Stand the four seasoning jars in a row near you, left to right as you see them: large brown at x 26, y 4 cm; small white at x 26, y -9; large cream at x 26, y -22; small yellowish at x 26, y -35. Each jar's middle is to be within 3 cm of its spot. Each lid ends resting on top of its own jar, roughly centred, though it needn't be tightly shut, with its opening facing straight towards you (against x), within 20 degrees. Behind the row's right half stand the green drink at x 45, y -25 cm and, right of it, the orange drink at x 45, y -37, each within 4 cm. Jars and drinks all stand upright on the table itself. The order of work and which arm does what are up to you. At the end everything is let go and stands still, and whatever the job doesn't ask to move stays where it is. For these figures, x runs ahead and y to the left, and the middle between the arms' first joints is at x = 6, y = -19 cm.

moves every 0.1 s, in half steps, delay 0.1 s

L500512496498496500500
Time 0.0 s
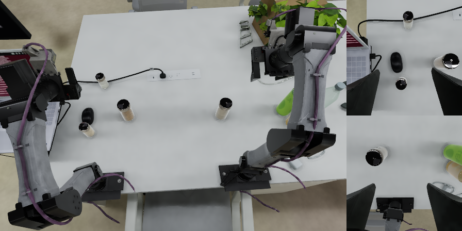C562 R582639363498588547600499506087 L405638353494555583600501506087

L499524490496490500500
L496550479490480499500
L497562472490472499500
L493568467490466499500
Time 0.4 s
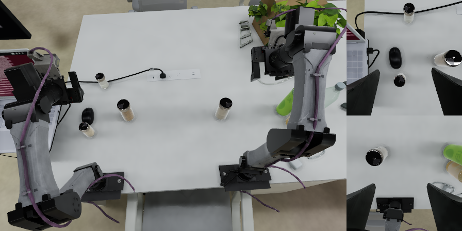C562 R582639363498588547600499506087 L405645351492560580600500510087

L489570467490462499500
L486572466490460497500
L486572466490458497500
L486572466490458497500
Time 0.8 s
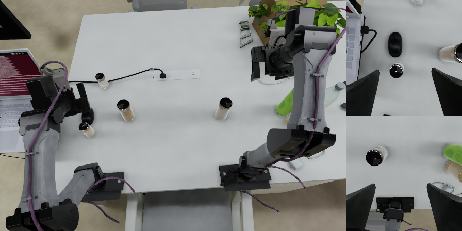C562 R582639363498588547600499506087 L406661345480568571596500527087

L487570466490458497500
L486570466492456495500
L487566470494458495500
L488548479498466498500
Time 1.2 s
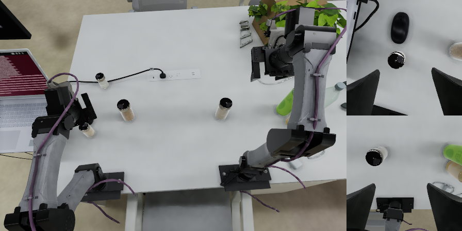C562 R582639363498588547600499506087 L405674338470574560590501544087

L490536483500472498500
L492530485500476498500
L493528487500478498500
L493524489500482498500
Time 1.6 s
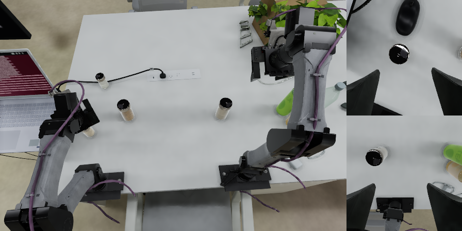C562 R582639363498588547600499506087 L405680336465577554585501553087

L493520491502484500500
L495516493502486500500
L495514493502488500500
L494512495502490500500
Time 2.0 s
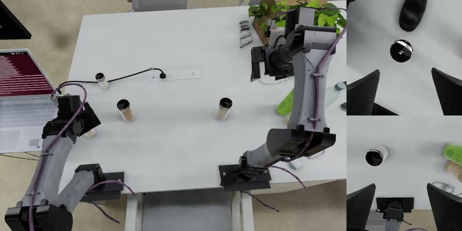C562 R582639363498588547600499506087 L405684334463578550580500560087

L496514496500490500500
L494512495502490502500
L496506498502492502500
L496504500
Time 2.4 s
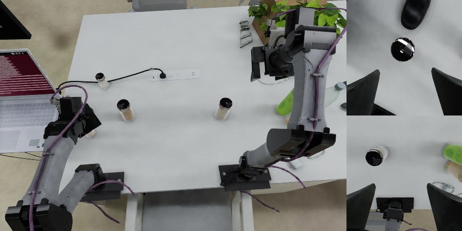C562 R582639363498588547600499506087 L405686333462579548578500562087

L496500502
L496500502
L496500502
L496498502
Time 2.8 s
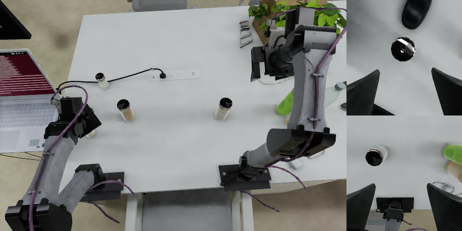C562 R582639363498588547600499506087 L405687333461579548578500563087

L496500500
hold
hold
hold
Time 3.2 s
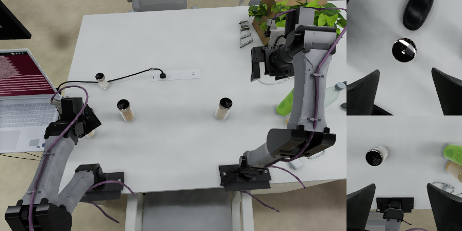C562 R582639363498588547600499506087 L404687333460578548577501564087

hold
L493524507
L484548514
L487546505
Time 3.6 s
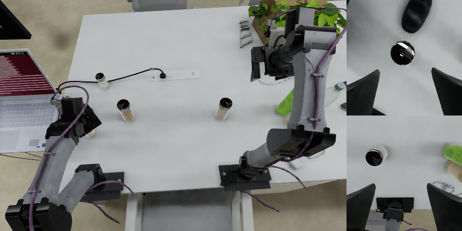C562 R582639363498588547600499506087 L403689335459576551577498564087

L488548501492504499500
L489542507494504497500
L489542505494504497500
L492540501494506497500
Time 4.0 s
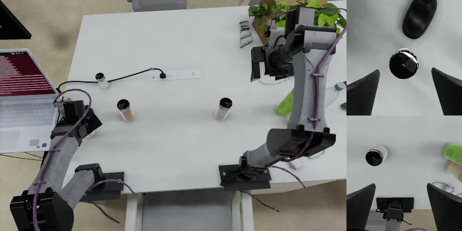C562 R582639363498588547600499506087 L401696337458576549576500565087

L494534501494506497500
L496524502496506498500
L496522502496504498500
L496520502496504498500
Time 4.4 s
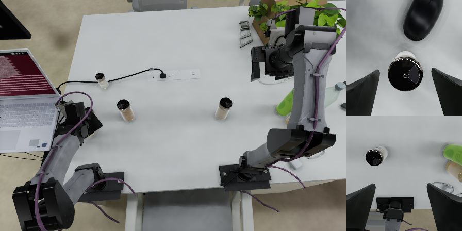C562 R582639363498588547600499506087 L400701338459577549577500564087

L496522502496504498500
L496522500496504498500
L498518498496504498500
L500510498496504498500
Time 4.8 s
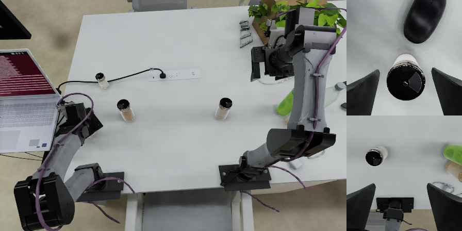C562 R582639363498588547600499506087 L399703338459577549577500564087

L500506498
hold
hold
hold
hold
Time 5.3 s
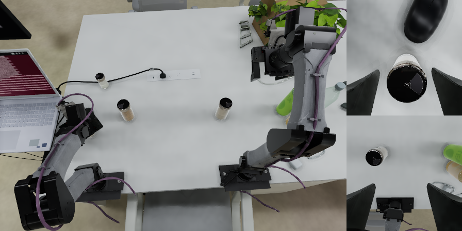C562 R582639363498588547600499506087 L399704338459577549577500564087

hold
hold
hold
hold
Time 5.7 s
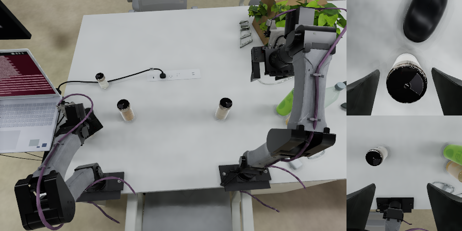C562 R582639363498588547600499506087 L399704338461578549578500563087

L500500500500500500460
L500500500500500500460
L500500500500500500460
L500500500500500500460
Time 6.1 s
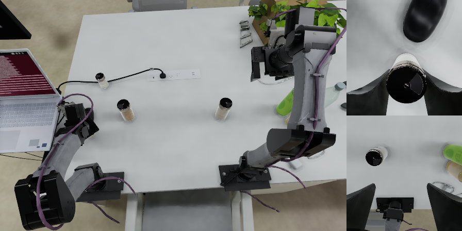C562 R582639363498588547600499506087 L399704338461578549578500563042

L498500500500498500460
L498500500500498500460
L498500500500500500460
L500492500
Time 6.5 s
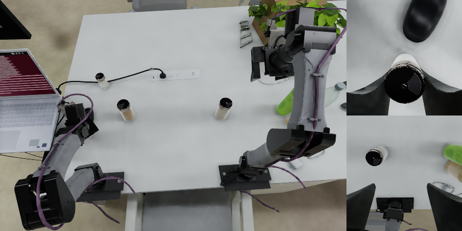C562 R582639363498588547600499506087 L399704338461578549578500563043

L500486500
L506470501500510500490
L512454503500518500490
L525444511504526500490
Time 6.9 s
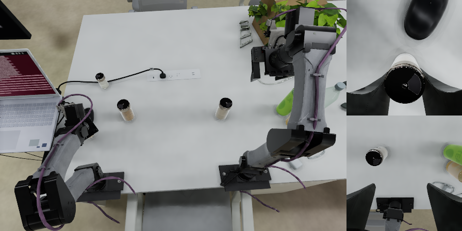C562 R582639363498588547600499506087 L400704336462580547579501562043

L536436524510528501490
L553432532514534501490
L571434534516540502490
L581440531516544502490
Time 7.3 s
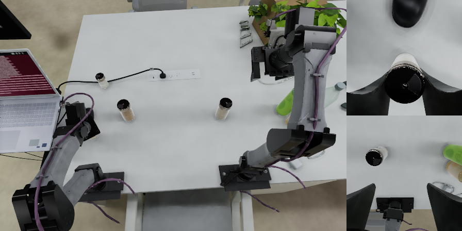C562 R582639363498588547600499506087 L406700335470582549587502550043

L586446527514544500490
L588450525514542500490
L590454524514542500490
L592456524514540498490
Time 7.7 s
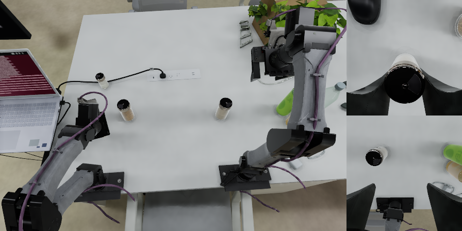C562 R582639363498588547600499506087 L422698336485581556598502522043

L590458522512538497490
L590460522512538497490
L592462524513536495490
L594462524513538495490
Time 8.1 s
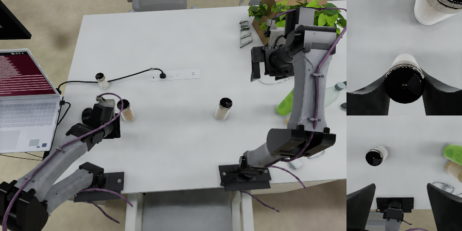C562 R582639363498588547600499506087 L436698337500581558600502498043

L596462522511538495490
L600462521511540495490
L603464519511542493490
L605464519509544493490
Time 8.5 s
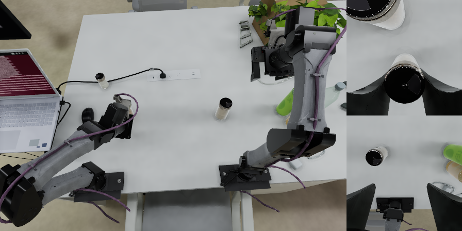C562 R582639363498588547600499506087 L448697338510581558598502480043

L605464515509544493490
L609464516509546493490
L609462514507548493490
L611464512507548493490
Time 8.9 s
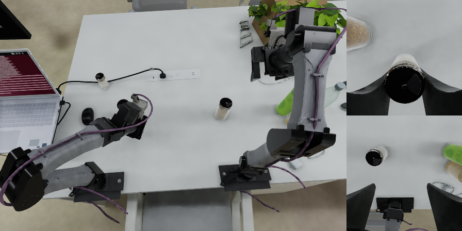C562 R582639363498588547600499506087 L464698339525581553590501456043

L614464510507550491490
L614464508507550491490
L614464508507550491490
L616464506507550491490
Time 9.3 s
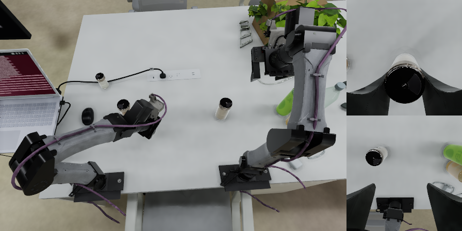C562 R582639363498588547600499506087 L476698340535581547579501439043

L616464506507552491490
L616464504505552490490
L618464505505552490490
L621464501505552488490
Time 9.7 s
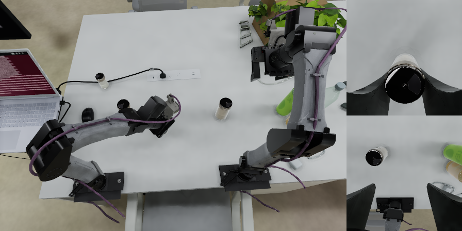C562 R582639363498588547600499506087 L491698341545582536563500422043

L621464499505554488490
L619466497505554488490
L617468496505554488490
L615472492503554490490
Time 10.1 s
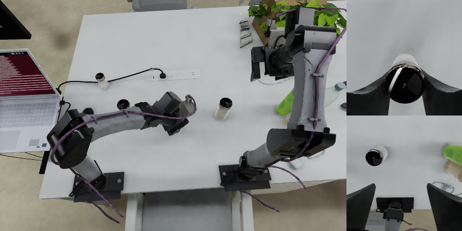C562 R582639363498588547600499506087 L508698342554581523540499408043

L615474492503554490490
L615478492503554488490
L612478490503552488490
L586476489503542488490
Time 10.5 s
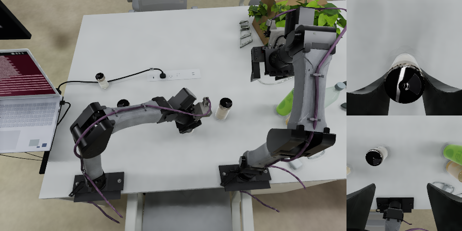C562 R582639363498588547600499506087 L523700342557582509518498402043

L576482488503538488490
L568484489501534488490
L561486490501528488490
L548492485501526490490
